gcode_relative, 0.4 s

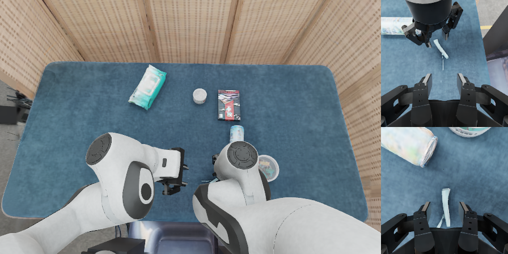R 349 -136 58, 0 1 -100, -88 -47 -1, 45. L 326 -1 165, 1 -48 -88, -100 0 -1, 40. Camera 226 -31 852, 36 2 -93, 7 -100 0

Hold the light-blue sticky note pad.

T1 G91 G1 X-0.3 Y-0.6 Z-13.3 A0.0 B0.0 C0.0 S45.0
T2 G91 G1 X0.5 Y-12.5 Z-5.2 A0.0 B0.0 C0.0 S39.7
